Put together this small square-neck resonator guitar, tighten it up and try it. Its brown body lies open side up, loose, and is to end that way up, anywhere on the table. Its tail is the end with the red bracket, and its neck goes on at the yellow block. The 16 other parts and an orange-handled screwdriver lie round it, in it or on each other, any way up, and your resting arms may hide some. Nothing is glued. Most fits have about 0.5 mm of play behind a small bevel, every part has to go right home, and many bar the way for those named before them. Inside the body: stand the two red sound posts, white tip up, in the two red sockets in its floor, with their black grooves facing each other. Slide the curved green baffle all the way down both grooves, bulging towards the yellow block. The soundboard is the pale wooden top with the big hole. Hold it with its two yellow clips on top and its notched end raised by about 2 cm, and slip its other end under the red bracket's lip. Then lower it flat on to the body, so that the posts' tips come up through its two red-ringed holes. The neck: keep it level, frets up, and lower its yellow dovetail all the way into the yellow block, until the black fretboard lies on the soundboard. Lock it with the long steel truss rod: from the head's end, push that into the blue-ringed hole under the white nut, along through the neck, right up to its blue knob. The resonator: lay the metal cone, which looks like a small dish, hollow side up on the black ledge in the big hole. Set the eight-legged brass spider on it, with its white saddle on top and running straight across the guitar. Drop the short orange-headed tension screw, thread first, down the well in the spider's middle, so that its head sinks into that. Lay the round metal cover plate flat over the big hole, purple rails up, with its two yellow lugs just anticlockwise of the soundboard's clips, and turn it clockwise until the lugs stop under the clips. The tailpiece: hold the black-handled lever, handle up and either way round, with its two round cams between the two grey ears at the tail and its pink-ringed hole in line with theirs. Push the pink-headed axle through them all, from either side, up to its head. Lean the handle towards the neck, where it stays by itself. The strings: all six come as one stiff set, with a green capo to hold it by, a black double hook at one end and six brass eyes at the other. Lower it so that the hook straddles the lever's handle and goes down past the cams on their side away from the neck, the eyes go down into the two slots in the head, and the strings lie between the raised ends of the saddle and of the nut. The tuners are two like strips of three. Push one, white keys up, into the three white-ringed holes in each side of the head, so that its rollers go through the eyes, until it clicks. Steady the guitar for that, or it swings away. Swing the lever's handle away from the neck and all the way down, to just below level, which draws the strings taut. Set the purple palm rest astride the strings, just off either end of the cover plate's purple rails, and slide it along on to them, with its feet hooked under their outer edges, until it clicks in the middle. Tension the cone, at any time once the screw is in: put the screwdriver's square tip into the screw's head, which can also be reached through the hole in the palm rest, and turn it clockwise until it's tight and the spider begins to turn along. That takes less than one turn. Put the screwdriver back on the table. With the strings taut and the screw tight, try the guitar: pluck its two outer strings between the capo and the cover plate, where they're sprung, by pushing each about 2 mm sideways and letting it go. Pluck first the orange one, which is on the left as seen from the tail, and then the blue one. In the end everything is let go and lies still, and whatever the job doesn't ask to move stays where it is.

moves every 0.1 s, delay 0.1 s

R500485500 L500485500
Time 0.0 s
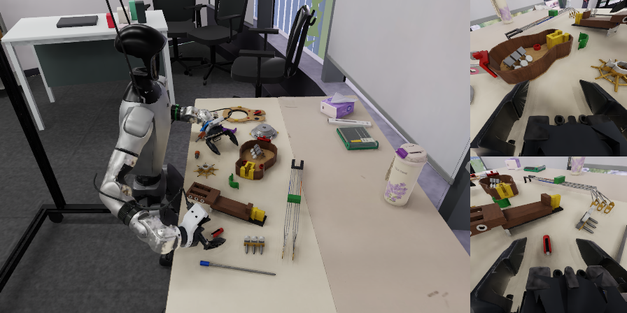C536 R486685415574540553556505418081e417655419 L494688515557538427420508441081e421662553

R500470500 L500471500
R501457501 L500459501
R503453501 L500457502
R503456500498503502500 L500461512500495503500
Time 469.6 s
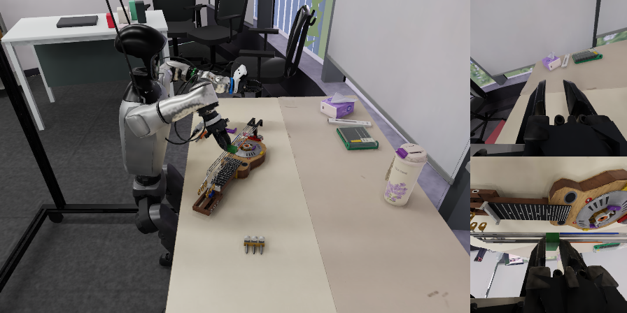C536 R493664483545587478544500590020e478602457 L527649575597514521515530406028e438629571

R499502498
hold
hold
hold
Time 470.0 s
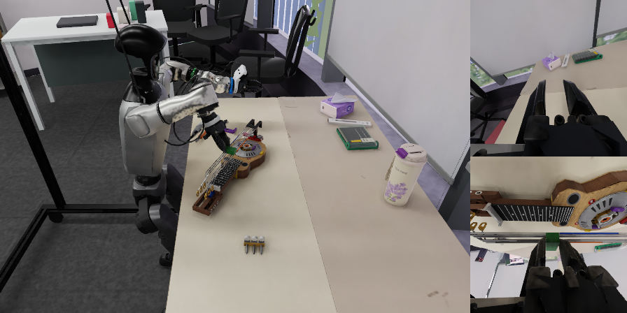C536 R492665482545587478544500590020e478602457 L527649575597514521515530406028e438629571

hold
hold
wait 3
R502501501
R503502501
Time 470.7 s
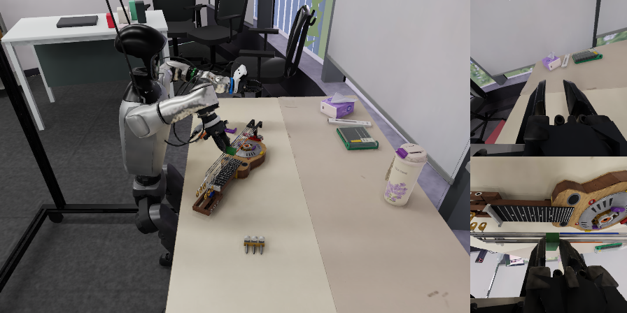C536 R492665482544587479544499590020e479602457 L527649575597514521515530406028e438629571

R502503501
R501504500
R501506500
R500507500
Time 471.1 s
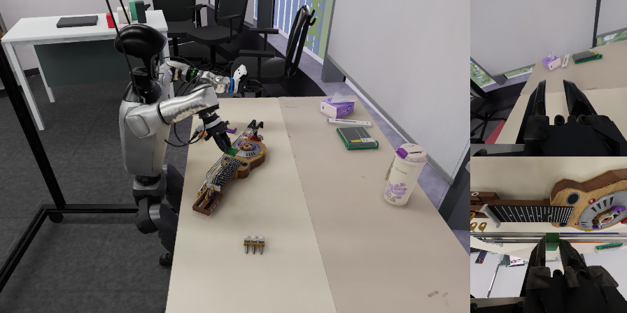C536 R493666482544587479545499589020e479603457 L527649575597514521515530406028e438629571

R500508500
R500508500
R500506500
R500506501
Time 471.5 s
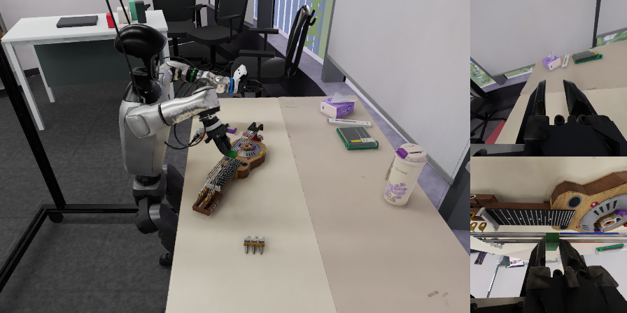C536 R493669482544587479545499589020e480605457 L527649575597514521515530406028e438629571

R500508501
R500507500
R500507500
R500507500
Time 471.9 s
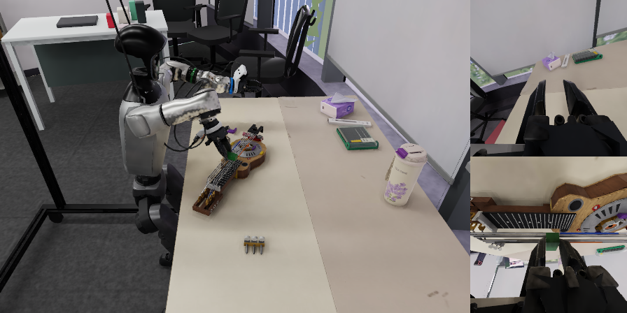C536 R493671482544587479545499589020e480607458 L527649575597514521515530406028e438629571

R500507500
R500504500
hold
hold
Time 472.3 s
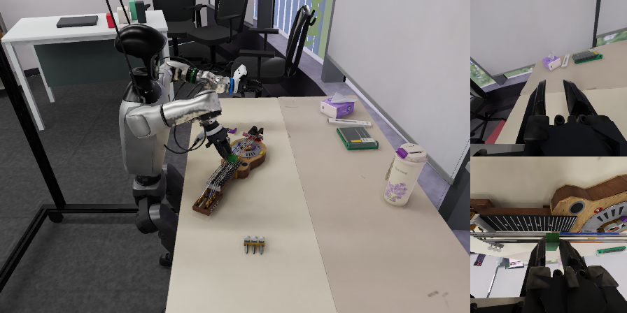C536 R493673482544587479545499589020e481608459 L527649575597514521515530406028e438629571

hold
R499502500
R498503499
R498504499
R499505499
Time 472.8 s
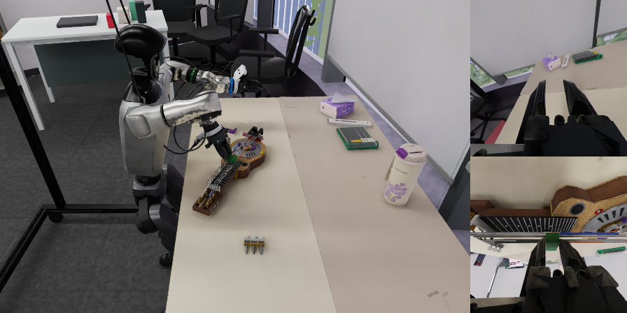C536 R493673482545587479545499589020e481609459 L527649575597514521515530406028e438629571

R499505500
R499505500
R500505500
R500506500
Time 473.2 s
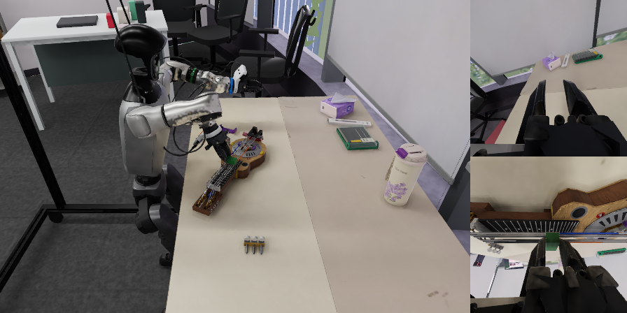C536 R493675482544587479544499590020e481610460 L527649575597514521515530406028e438629571

R500506500
R500505500
R500503500
hold
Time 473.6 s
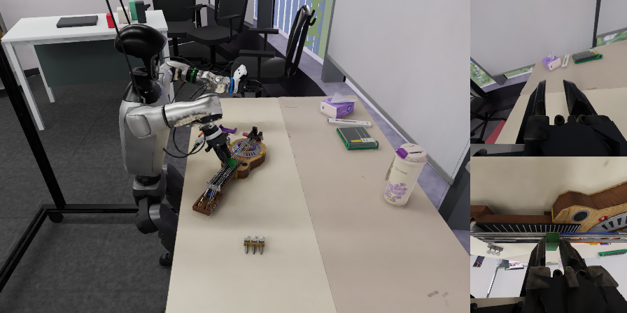C536 R493677482544587478544500590020e481611460 L527649575597514521515530406028e438629571

hold
hold
hold
R500501500499500500514
R500500500499500500510
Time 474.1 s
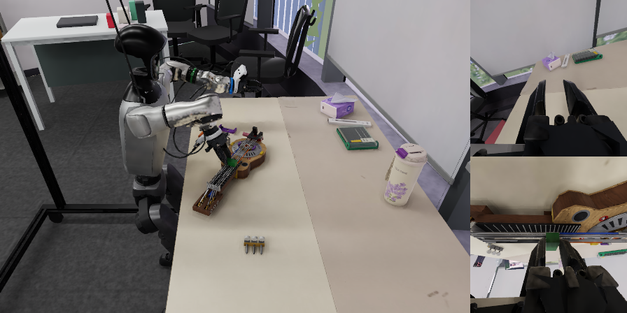C536 R493677482545587478544499590022e481611460 L527649575597514521515530406028e438629571

R499500500499500500507
hold
hold
hold
R494487503 L505486499504506496540
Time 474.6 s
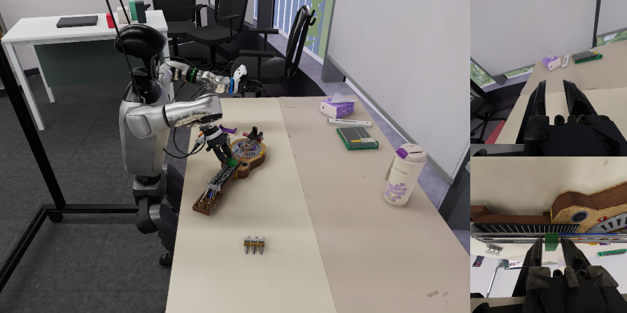C536 R493677483545587478544499590029e481611461 L527649575597514521515530406028e438629571

R488474506501501500500 L509473498508511492540
R488471512506502500500 L511463496512515490539
R492476514510503501500 L510462495514516490519
R501484515516505500500 L507466492516517493508
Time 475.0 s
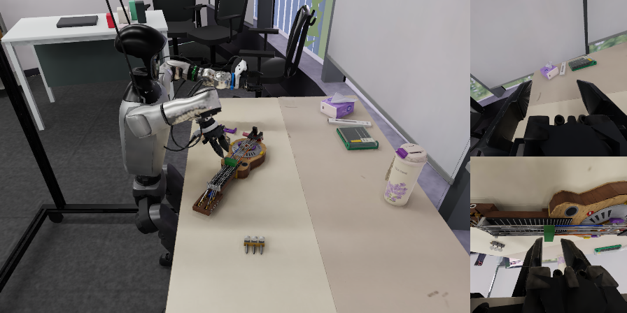C536 R490669485545588482546495589029e480608460 L531639573600504506504539408079e439628571

R507487516520506499500 L505471491516517494500
R511490514522508498500 L502476489517516496500
R514488514522508497500 L500480489517516497500
R517486511522509495500 L498487487518515500500
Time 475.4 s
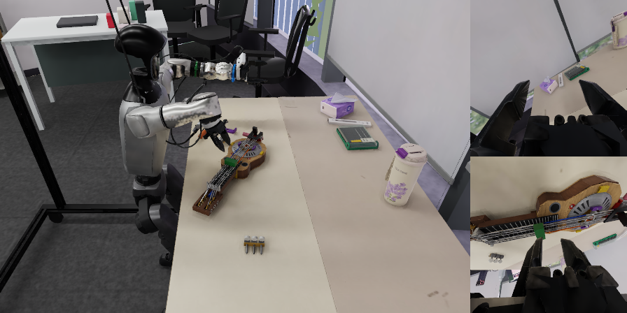C536 R493666489544590497554476581029e481609453 L532630569599499486489555417080e440626571

R519485508522510495500 L497491488518515501500
R520484504522511494500 L495497487519515503500
R521483502522512494500 L494500487519514503500
R523482498521513493500 L492505487519514505500
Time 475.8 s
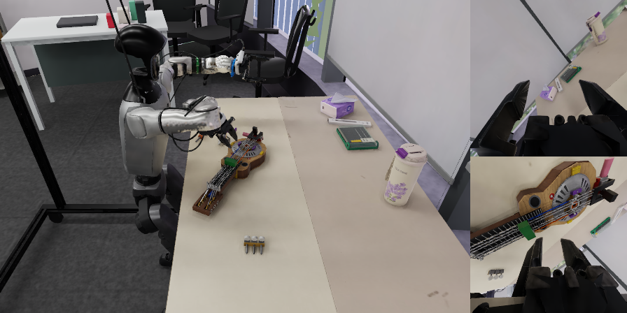C536 R499663490549586512563455564029e480613445 L531628565595505469474571434080e442625571

R524481495520513492500 L492507488519513506500
R525481491519514492500 L491511489519513507500
R525481488518514491500 L490514490519512508500
R525480484517515491500 L489517491518512508500
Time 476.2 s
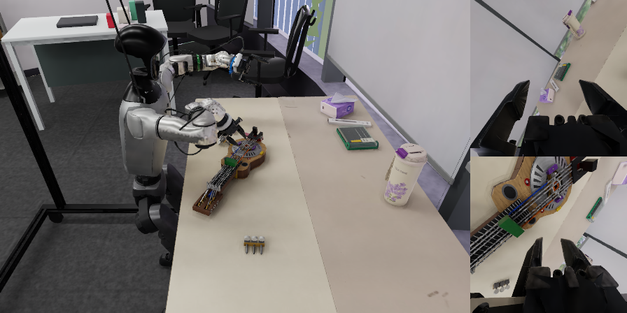C536 R507659486557580520569440541029e478618437 L528631560588520457460581457080e443624571

R526480480517516490500 L489519491518512509500
R525480476516517490500 L488520492518512509500
R526480473516517489500 L487523492518511510500
R525480469515517489500 L487525493518511511500
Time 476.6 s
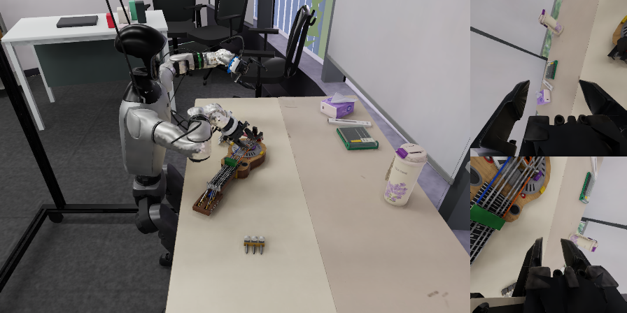C536 R514655477568571520569430516029e475624430 L524637557578538451447583481080e444623570

R525481467514517489500 L486524494518511511500
R518483478510512491500 L491516496512508507500
R517484477509512491500 L490518498511507508500
R517485471510513491500 L489519497512508508500
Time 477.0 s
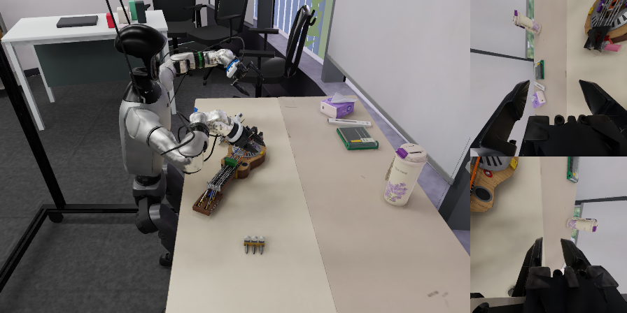C536 R520653468576563516565424495029e470628424 L520643555568554451439579501080e445622570

R515487472509512492500 L490517497510507507500
R515485472510512491500 L489518497511507507500
R515486469511513491500 L488519496512509508500
R513489471509511492500 L490516496511508507500
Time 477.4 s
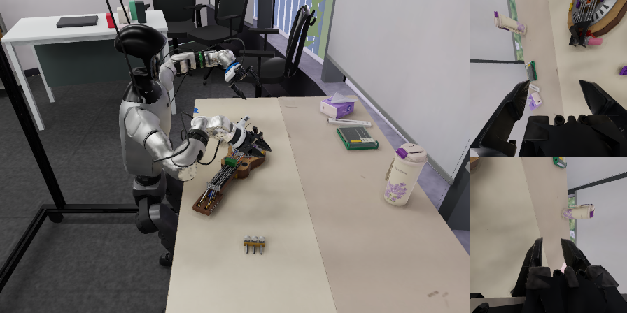C536 R525652457581557509558422476029e465633421 L517649555559566454433572518080e445622570

R513488470511511491500 L489517496512509508500
R513489466513512491500 L486521497513510509500
R510490472510510493500 L489517496510508507500
R510487473512509491500 L487518496511509507500
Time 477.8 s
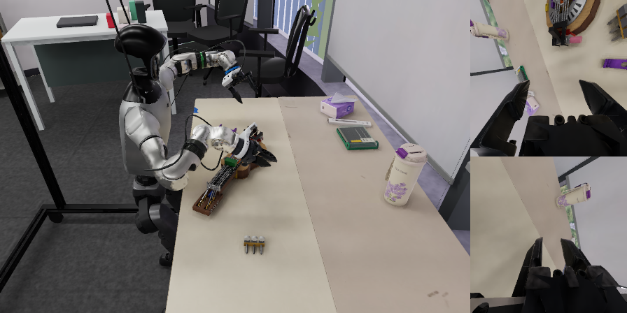C536 R528652446585552505549423459029e459639418 L513654554548577458430563534080e447622570

R510491471514510491500 L486520495513511508500
R509494465518512490500 L484522495516514509500
R509490467519512488500 L483523495516515509500
R506490468520511488500 L482523495516515509500
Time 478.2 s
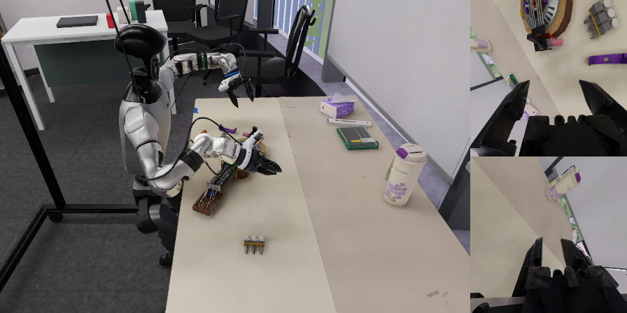C536 R531653436589545502537429440029e454645417 L508661553536587466431549554080e448623569

R505489470520511487500 L482523494516516509500
R503489470519511487500 L483522493515516508500
R501490471518511488500 L483521493515517508500
R499491471518511488500 L483520492515518507500
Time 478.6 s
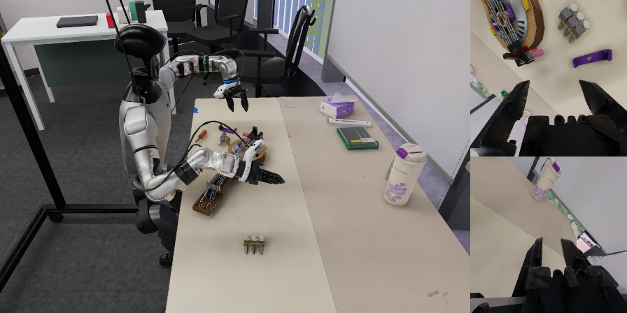C536 R532653427594534499520442421029e449652419 L503668551522595477439532573080e449624569

R498492472518511488500 L483519491514519506500
R496493472518512488500 L483518490513520505500
R494493471517512488500 L484517489512520505500
R493494471517512488500 L484516487512521505500
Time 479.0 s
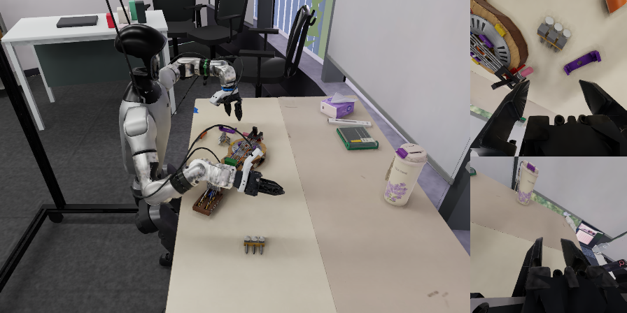C536 R531653417597524491502460408029e446658423 L497673548513598488457516589080e451625568

R492495471517512488500 L483516486511521504500
R494494481511508492500 L488511491507514503500
R497494491505503496500 L488510491505514502500
R499494499 L488510491505514503500
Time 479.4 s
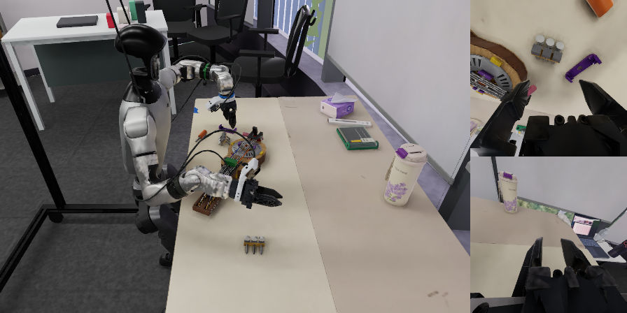C536 R529653410597517484488475404029e445662426 L494677544509600496474506596080e453627567

R499495501 L487511489505515503500
R500494502 L488510491504512503500
R500494502 L490507492503510502500
R500496502 L491506493502509502500
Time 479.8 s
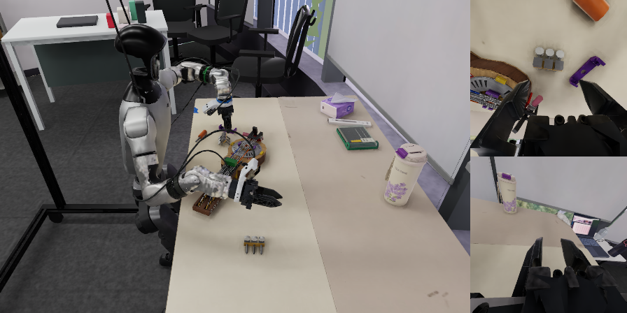C536 R529652410597517484488476404029e445662426 L491679541507600499488502599080e454628567

R500497501 L491507494502508502500
R500498501 L491507494502508502500
L491507494502508502500e502497499
L492505495502506502500e502496499
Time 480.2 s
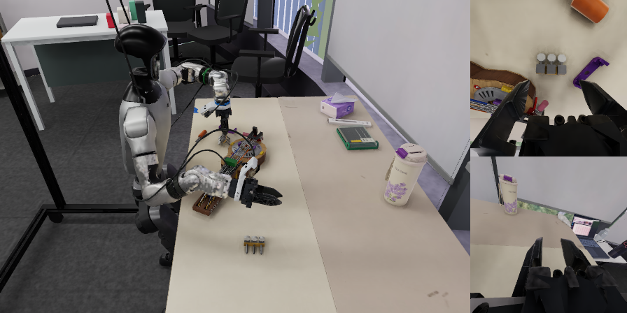C536 R529651410597517485489475404029e445661426 L489681539506600500497500600080e454629566

L494504497501503502500
L495504499
L497502499
L497502500
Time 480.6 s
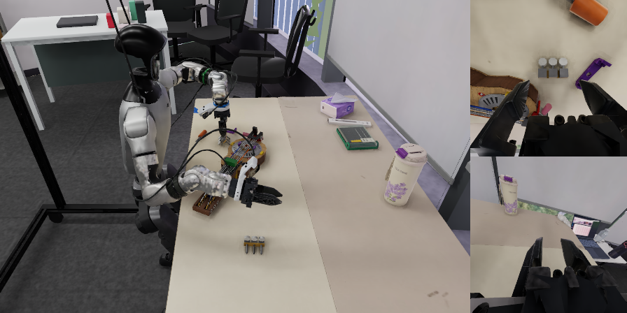C536 R529651410597517485489475404029e445661426 L488681539506600501500499600080e455628566

L497502500
L498501500
hold
hold
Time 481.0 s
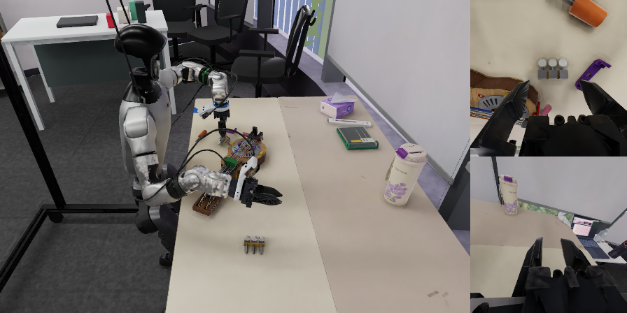C536 R529651410597517485489475404029e445661426 L487682539505600502500498600080e455628566

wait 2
L501508499
L501515498
L502517500
L503515502
